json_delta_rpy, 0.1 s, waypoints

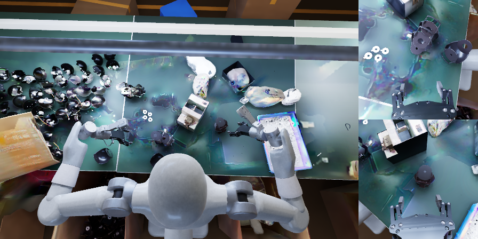R 340 -294 231, 35 40 -85, 67 -74 -8, 71. L 293 302 156, 8 -59 -81, -93 -34 16, 71. Camera 62 5 1277, 29 1 -96, 3 -100 0

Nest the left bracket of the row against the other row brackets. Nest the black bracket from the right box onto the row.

{"right": {"position": {"x": 4.0, "y": 8.1, "z": -67.6}, "rotation": {"roll": 0.9, "pitch": -5.4, "yaw": -9.7}}, "left": {"position": {"x": -40.6, "y": -68.4, "z": -31.2}, "rotation": {"roll": 4.6, "pitch": -4.5, "yaw": -32.2}}}
